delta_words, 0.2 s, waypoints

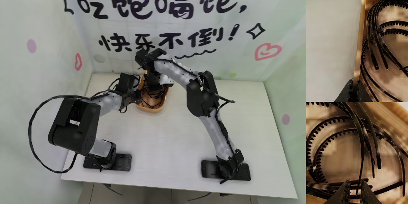R 4 776 528, -2 100 5, 29 5 -96, 14. L -81 772 510, 20 77 60, 97 -8 -22, 6. Camera 824, 1 86 51, 100 -1 0

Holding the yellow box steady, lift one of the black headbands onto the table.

R right 1 down 6 near 1 tipaway 0 close 1 L close 2
